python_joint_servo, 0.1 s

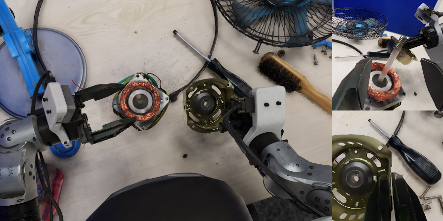R joints 11 -38 8 -52 72 31 -43, 217 -140 82, 79 12 -60, -9 -95 -30, 2. L joints -24 31 1 -9 -30 31 -74, 248 39 143, 10 -99 -5, -97 -10 23, 56. Camera 113 5 709, 19 -5 -98, -25 -97 0
right.servo_j([0.194, -0.664, 0.144, -0.911, 1.262, 0.537, -0.750])
right.gripper.move(0.002)
left.servo_j([-0.425, 0.545, 0.012, -0.156, -0.529, 0.545, -1.295])
left.gripper.move(0.056)

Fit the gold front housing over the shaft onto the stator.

right.servo_j([0.173, -0.640, 0.193, -0.846, 0.983, 0.443, -0.563])
right.gripper.move(0.000)
left.servo_j([-0.491, 0.524, -0.007, -0.044, -0.612, 0.686, -1.334])
left.gripper.move(0.071)
